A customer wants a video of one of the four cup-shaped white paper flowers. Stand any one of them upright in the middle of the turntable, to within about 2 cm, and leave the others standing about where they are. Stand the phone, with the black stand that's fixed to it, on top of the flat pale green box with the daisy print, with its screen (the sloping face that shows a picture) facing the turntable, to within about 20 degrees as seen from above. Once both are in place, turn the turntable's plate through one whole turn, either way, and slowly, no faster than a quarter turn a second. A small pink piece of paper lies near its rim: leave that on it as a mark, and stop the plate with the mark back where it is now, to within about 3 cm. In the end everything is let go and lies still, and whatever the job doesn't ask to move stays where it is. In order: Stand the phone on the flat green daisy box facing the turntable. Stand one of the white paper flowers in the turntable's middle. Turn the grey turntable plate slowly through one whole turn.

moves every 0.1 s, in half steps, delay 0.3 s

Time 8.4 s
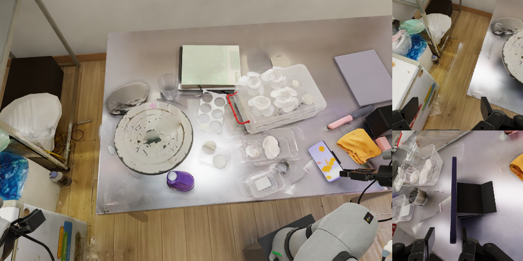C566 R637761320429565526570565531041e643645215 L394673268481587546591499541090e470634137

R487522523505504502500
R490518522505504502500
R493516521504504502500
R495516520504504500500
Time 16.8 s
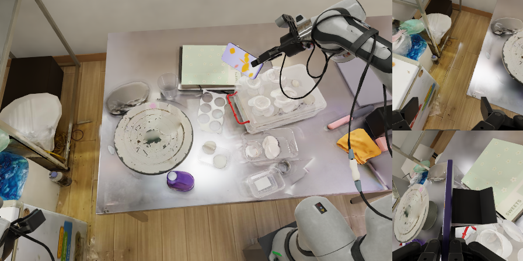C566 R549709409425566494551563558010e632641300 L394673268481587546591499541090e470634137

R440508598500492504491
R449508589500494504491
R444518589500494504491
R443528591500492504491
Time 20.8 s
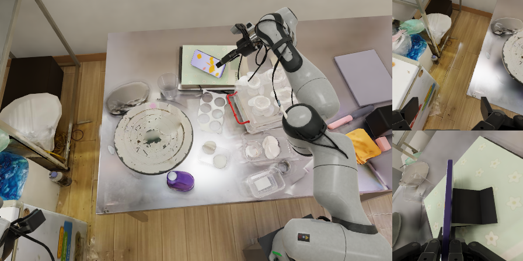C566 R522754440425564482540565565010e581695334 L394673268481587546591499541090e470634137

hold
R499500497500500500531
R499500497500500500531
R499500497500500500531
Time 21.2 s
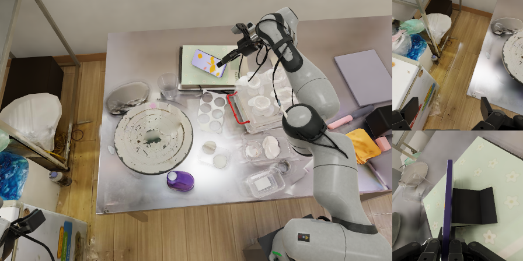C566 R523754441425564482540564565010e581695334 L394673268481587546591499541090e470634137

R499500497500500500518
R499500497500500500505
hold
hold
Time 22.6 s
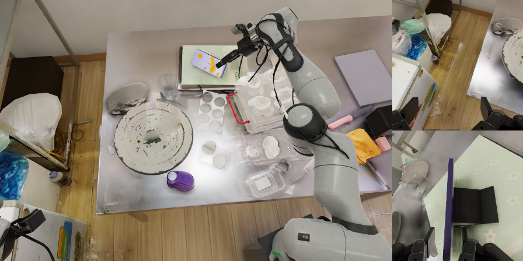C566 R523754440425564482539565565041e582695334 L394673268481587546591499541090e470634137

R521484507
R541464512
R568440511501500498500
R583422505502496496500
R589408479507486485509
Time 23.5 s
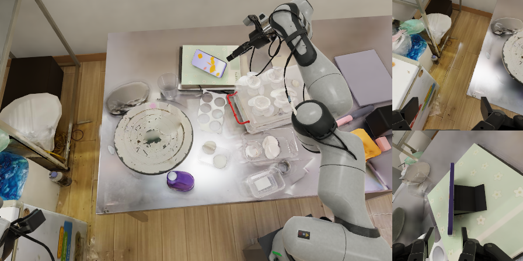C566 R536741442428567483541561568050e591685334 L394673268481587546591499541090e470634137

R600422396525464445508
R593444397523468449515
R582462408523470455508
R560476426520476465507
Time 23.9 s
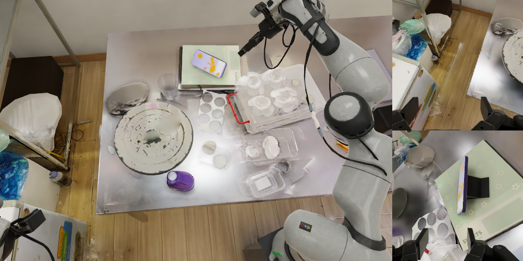C566 R548726433444581482540546579066e605665328 L394673268481587546591499541090e470634137

R553484432520478470505
R553488436521478472505
R559488434522478471505
R543484454519482478500
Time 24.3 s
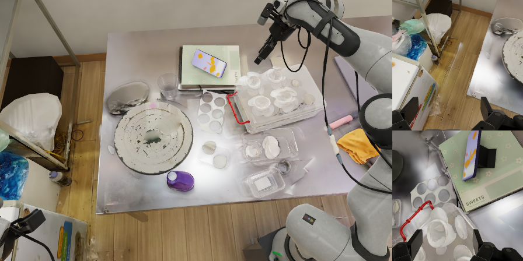C566 R560721420463591483537532587074e615646316 L394673268481587546591499541090e470634137

R543488454519484478505e525448435
R545492455519482478505e522450433
R548496447522480477505
R537494462519484482500
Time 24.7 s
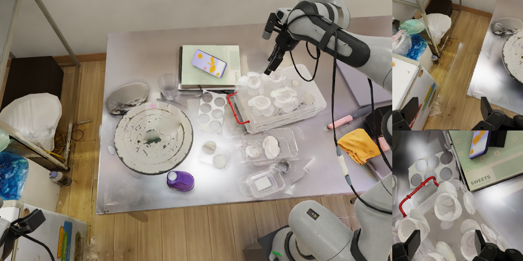C566 R568722410475596486533522592079e619635306 L394673268481587546591499541090e470634137

R539492463519484482505
R536490470519484482505
R533488476519484482500
R529486480518486484500
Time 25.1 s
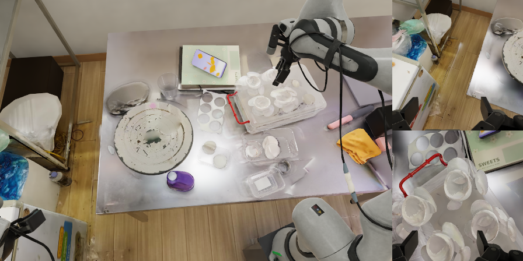C566 R575725400484598489529515595084e621628296 L394673268481587546591499541090e470634137

R525484489516488485500
R514478504514490489500
R510476511513490491500
R506474516515490491500
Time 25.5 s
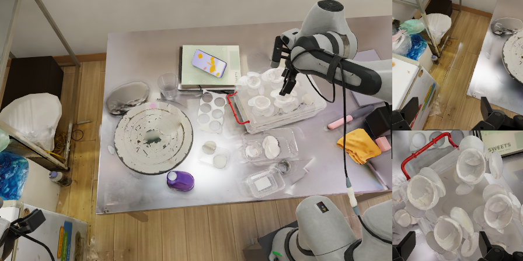C566 R581727393492599492525510596089e621623289 L394673268481587546591499541090e470634137

R505472518514490493500
R507472519514490493500e508496482
R507472519514490493500
R506472520516490494500
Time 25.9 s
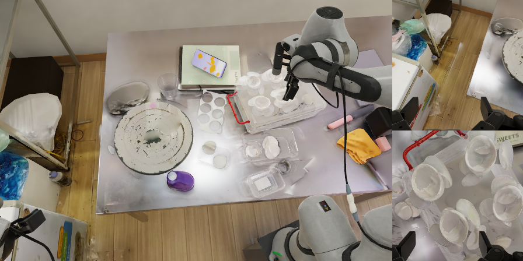C566 R583728389495600493523508597089e620621285 L394673268481587546591499541090e470634137

R503472523515492496500
R501470527513494495500
R497468530512494497500
R495466535512494497500
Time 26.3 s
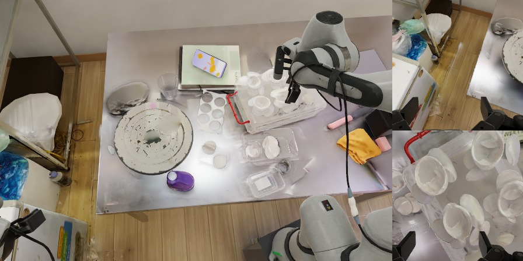C566 R585729387498600495521506598089e620620283 L394673268481587546591499541090e470634137

R492466536512494497500
R494466537512494499500
R494466537512494499500
R494468532509496500500
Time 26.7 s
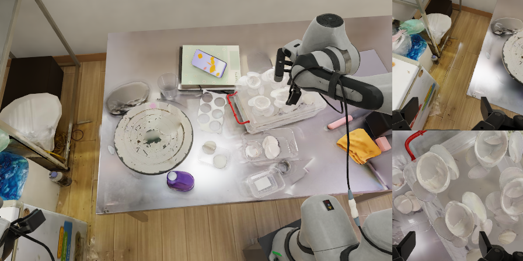C566 R586729386498600495521505598089e620619282 L394673268481587546591499541090e470634137

R497474525506498501500
R499484517
R500494509
hold
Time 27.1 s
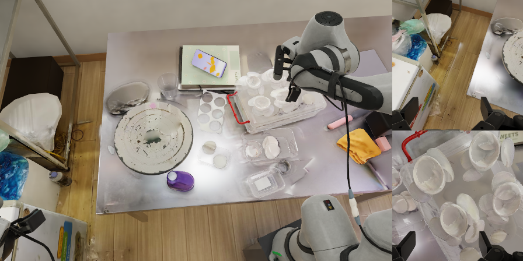C566 R585726389500600499519501598089e620619282 L394673268481587546591499541090e470634137

R497504497
R497506497
R497506497
R497506497
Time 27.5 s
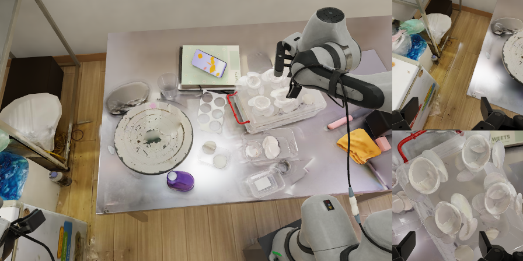C566 R585724391500600501519499598089e620619282 L394673268481587546591499541090e470634137

R497504497
R496504498
hold
hold
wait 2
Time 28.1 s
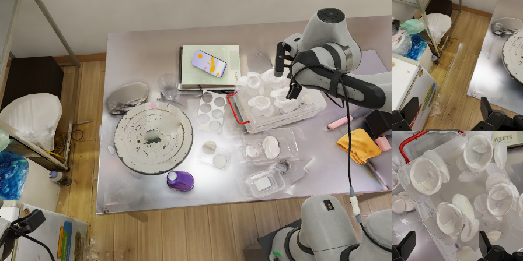C566 R585725391499600500519500598089e621620282 L394673268481587546591499541090e470634137

hold
R500516500
R502532501501498498500
R502550501501498498490
R497558501500498500490
R493550501501500503491
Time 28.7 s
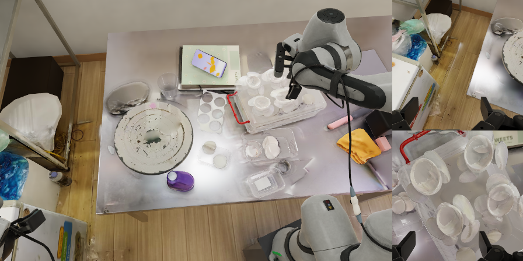C566 R585726391500600500518500598089e621620283 L394673268481587546591499541090e470634137

R490546502
R492540503505502504500
R494538504505504502500
R495534502505504502500
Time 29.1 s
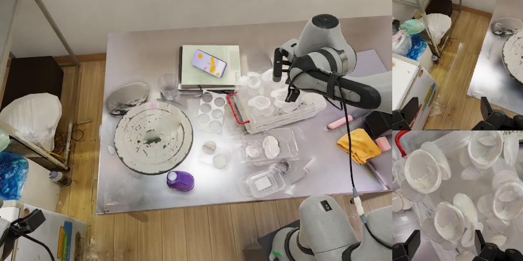C566 R586733390500600498516502599078e622622286 L394673268481587546591499541090e470634137

R495530502505504502500
R495526502506504501500
R497524503506504501500
R497524503504504500500
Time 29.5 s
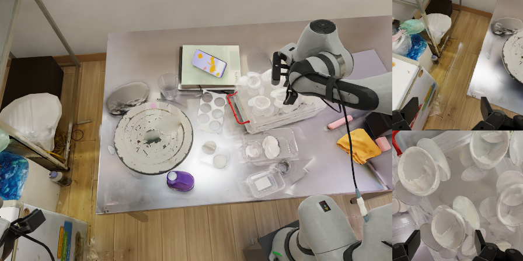C566 R586738390500600498515502599078e623624287 L394673268481587546591499541090e470634137

R497520503504504502500
R496514505504504502500
R496508505505504502500
R498504505506504501500
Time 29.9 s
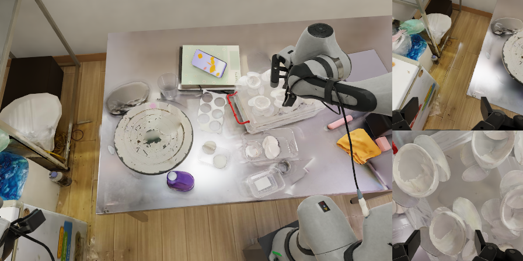C566 R585741390500600497515502599078e624625289 L394673268481587546591499541090e470634137

R499502506506506501500
R499502506506506501500
R499504502504504500500
R501502498503502499460
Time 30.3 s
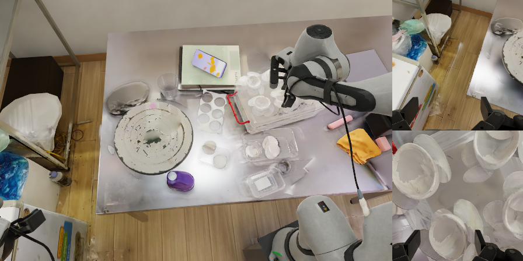C566 R585741390500600498515502599078e624625289 L394673268481587546591499541090e470634137

R503502497503500499460
R505498498501500498460
R507498499501500498460
R508498497501500498460
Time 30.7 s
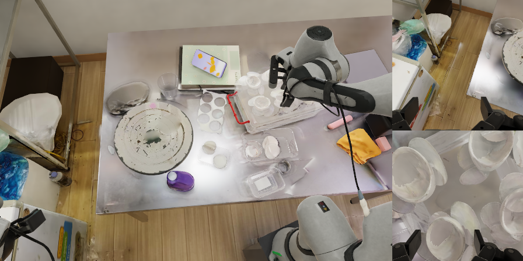C566 R584742391499600500517501599060e624625289 L394673268481587546591499541090e470634137

R506498496501500498460
R506498496501500498460
R504498495
R503498497
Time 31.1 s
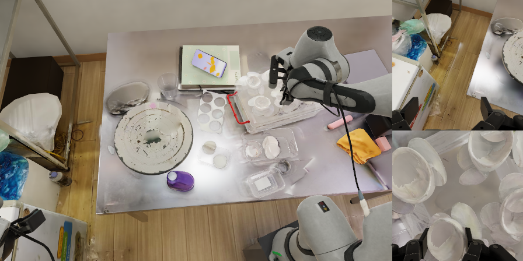C566 R584742391499600500517500599052e624625289 L394673268481587546591499541090e470634137

R502498496
hold
hold
hold
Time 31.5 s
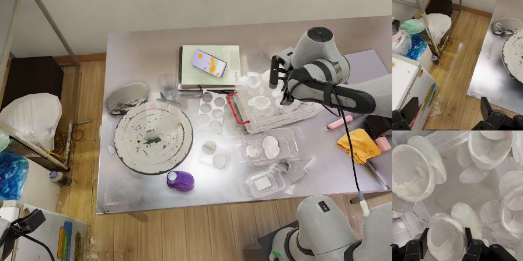C566 R585742391499600500517500598052e624625289 L394673268481587546591499541090e470634137

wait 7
R500470500
R500442500
R500400500
R500366496
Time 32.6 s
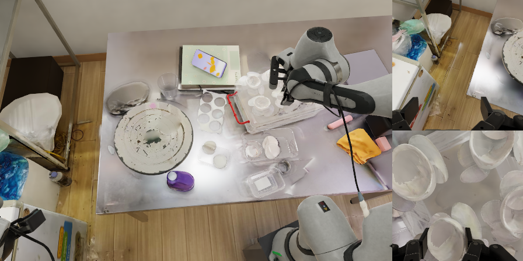C566 R585741391500600501517499599052e623624287 L394673268481587546591499541090e470634137

R473362488496508500490
R445372481494516499490
R420418472494522499490
R409458469494528499490e448472494
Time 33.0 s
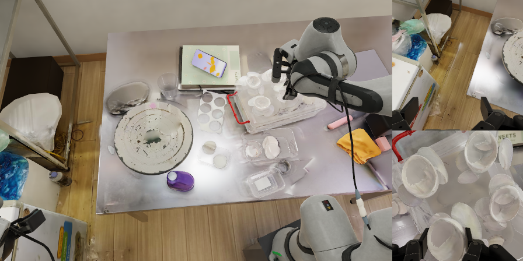C566 R584726391499600503519498598052e621620283 L394673268481587546591499541090e470634137

R405486468494530499490e451478502
R429500472493524501490
R425504472495524502490
R419504474495526502490
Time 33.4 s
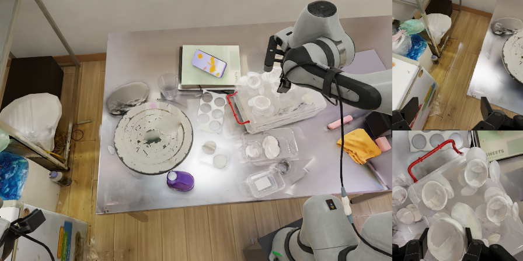C566 R573716389500600503528497596052e616616279 L394673268481587546591499541090e470634137

R407502473497530503490
R421500480498524504490
R419500481499524502490
R416500482499526502490
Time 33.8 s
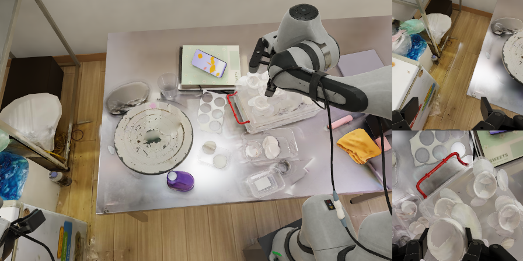C566 R563716385501600501539499592052e611614279 L394673268481587546591499541090e470634137

R406502479498530504490
R422502484498524504490
R419502485499524502490
R417502484499526502490
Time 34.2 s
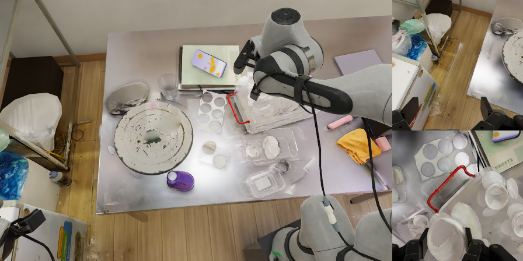C566 R550717381500600501551499586052e604612279 L394673268481587546591499541090e470634137

R407502482498530504490
R426500488499524502490
R424498489501524503490
R418496491501526503490
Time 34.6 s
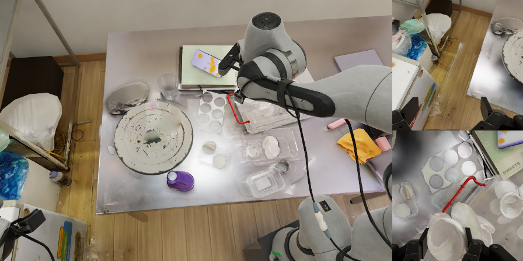C566 R540717377501600500559499581052e599611280 L394673268481587546591499541090e470634137

R408494489500530504490
R424492494501524503490
R419488494501526503490
R414484496500528504490
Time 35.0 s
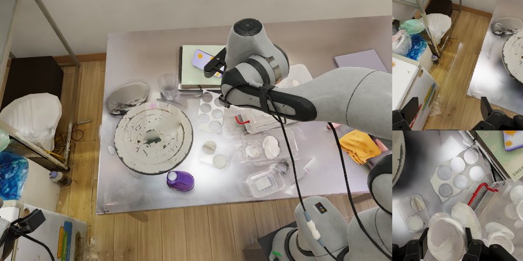C566 R527719373501600500569499572052e591610280 L394673268481587546591499541090e470634137

R402484493499530506490
R418484496499524506490
R416486492498524505490
R412488491498526505490
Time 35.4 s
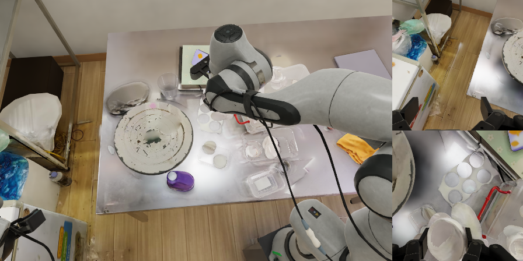C566 R516719370502600501578498563052e586610282 L394673268481587546591499541090e470634137

R402490488498528505490
R417492493496522505490
R416496492496520505490e499530565
R413500493493522506490
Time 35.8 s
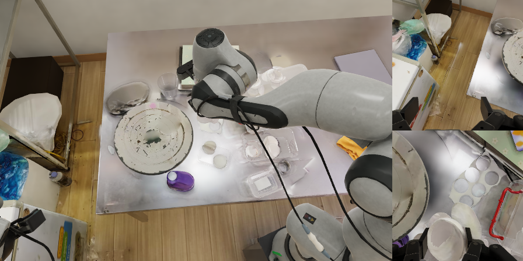C566 R506719368502600503584497554052e583611283 L394673268481587546591499541090e470634137

R403502491493524506490
R418502496491518505490
R415504494491512505490
R410504494492506503490
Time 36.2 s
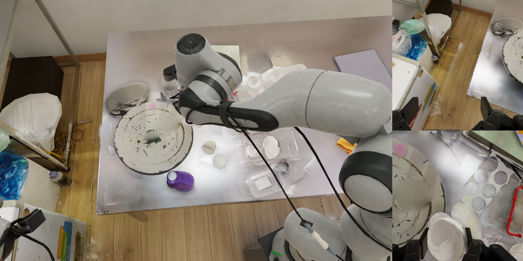C566 R494718364501600504590497543052e580613287 L394673268481587546591499541090e470634137

R400504492493504501490
R415504494493502501490
R411508492493502501490
R408510493e468558575
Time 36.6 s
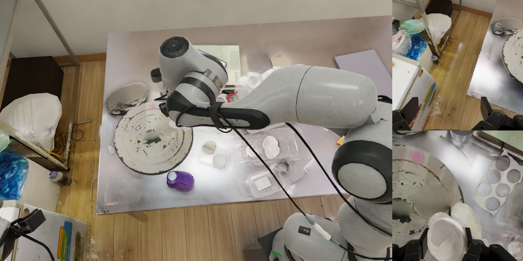C566 R484719361500600503592499539052e578616293 L394673268481587546591499541090e470634137

R400510492e461568581
R415510494495502502490
R413526493493502501490
R421538495493502501490
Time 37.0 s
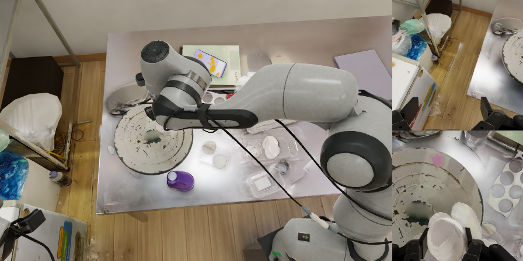C566 R472719358501600504592498539052e573620299 L394673268481587546591499541090e470634137

R425544496494502499490e459578571
R435540497e467576568
R452542500494502499490
R465542504493502501490
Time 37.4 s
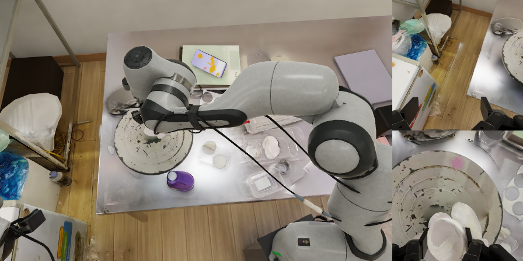C566 R462723356500600503592499539052e569627306 L394673268481587546591499541090e470634137

R477540507493502501490
R481534507e497552545
R482526505e499550541
R481524502
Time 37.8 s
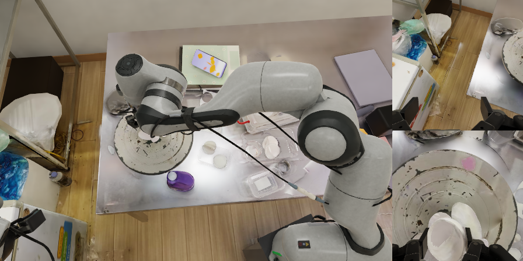C566 R458729355500600502592499539052e567633312 L394673268481587546591499541090e470634137

R482522501495502502490
R486522502
R487524500e499546535
R487520500e501548536
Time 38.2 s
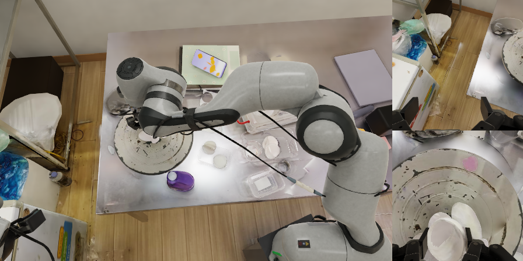C566 R457732355500600502592499539052e568636315 L394673268481587546591499541090e470634137

R486516498
R488514497493502501490
R490510498494502499490
R490508498
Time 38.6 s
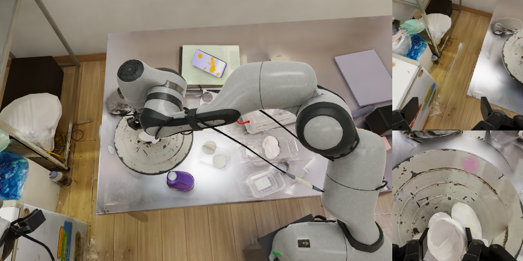C566 R457734356499600503592499539052e568638317 L394673268481587546591499541090e470634137

R490506498
R487506499
R487506499
R490506498
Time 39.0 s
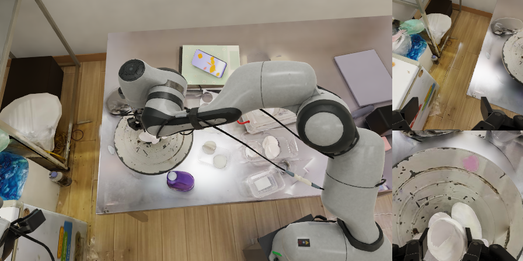C566 R457734356500600502592500538052e569641319 L394673268481587546591499541090e470634137

R495504498
hold
hold
R504496502
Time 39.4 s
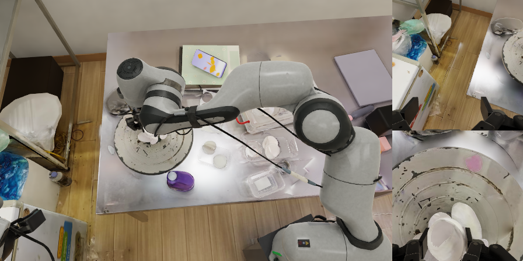C566 R455736355499600500592501538052e568643320 L394673268481587546591499541090e470634137

R504496502
R504496502
R504496502
R504496502
R504496502
R504496502
R504496502
R504498502
hold
R503502499
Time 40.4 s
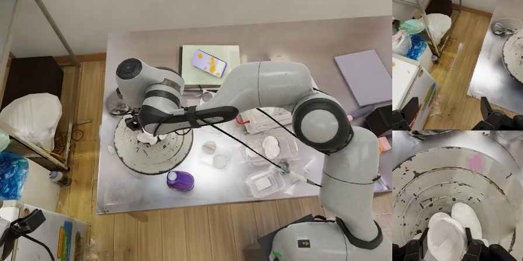C566 R455735356499600500592501538052e568643320 L394673268481587546591499541090e470634137

R503504497
R503504497
R503504497
R503504493
R506504487
R507504484
R508504482
R508502482e518506508
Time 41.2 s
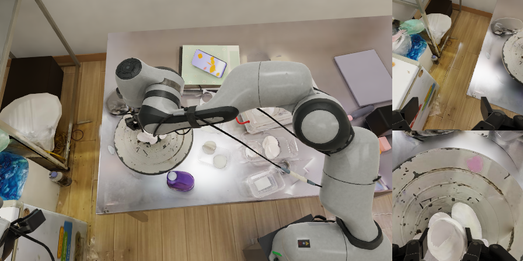C566 R455735355500600500592500538052e568643320 L394673268481587546591499541090e470634137

R507502485e520506509
R507500490
R503500493
R502500495
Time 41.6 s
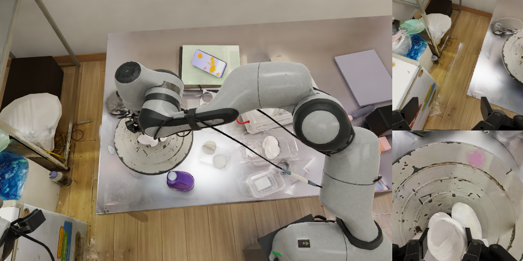C566 R456736353501600501592498539052e568642320 L394673268481587546591499541090e470634137

R500500496
R501502494
R499502493
R498504495
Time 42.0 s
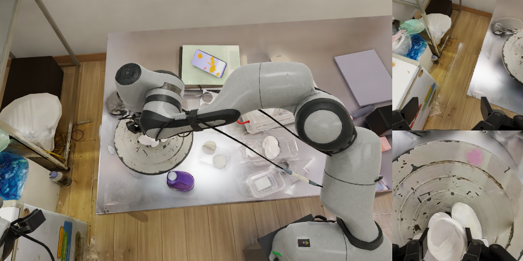C566 R457735353501600502592498539052e569642320 L394673268481587546591499541090e470634137

R495506496
R495506498
R496504498
R496502500
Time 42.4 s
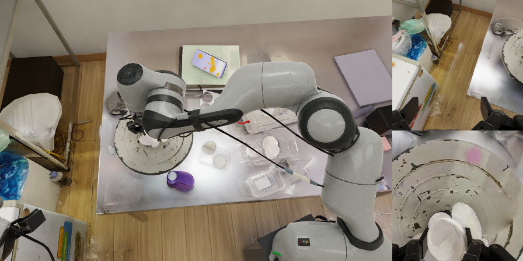C566 R457735353500600501592499538052e570642320 L394673268481587546591499541090e470634137

hold
hold
hold
hold
